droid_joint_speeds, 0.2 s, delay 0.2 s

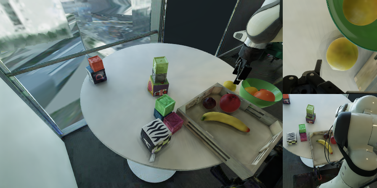R joints -8 19 -15 -127 9 143 -61, 498 -213 82, -3 2 -100, -54 84 4, 81. Camera 324 438 505, 58 -38 -72, -55 -83 -1

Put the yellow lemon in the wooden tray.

[-0.05, 0.00, 0.05, 0.01, -0.03, 0.00, 0.02, 0.08]
